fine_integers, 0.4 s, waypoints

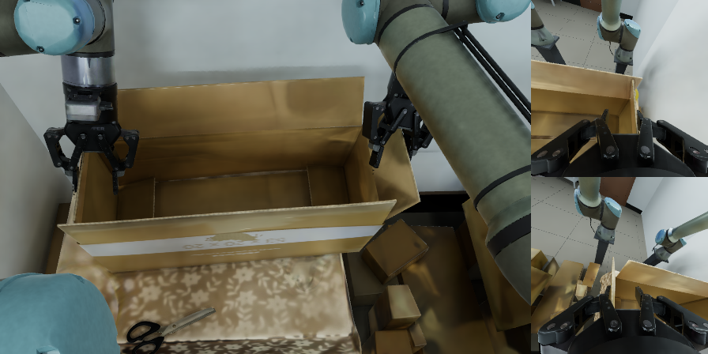R 526 -252 284, -61 26 -75, -4 93 36, 52. L 531 235 273, -56 15 -82, -3 98 20, 55. Camera 128 -10 905, 53 -5 -85, -9 -100 0
52616,-25208,28406,2082,-24587,-4395,5245,53138,23476,27273,1156,-25444,-2397,5534

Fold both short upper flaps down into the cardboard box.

54134,-19318,28406,467,-27390,-1817,5608,54870,20313,25273,169,-29672,-431,5559
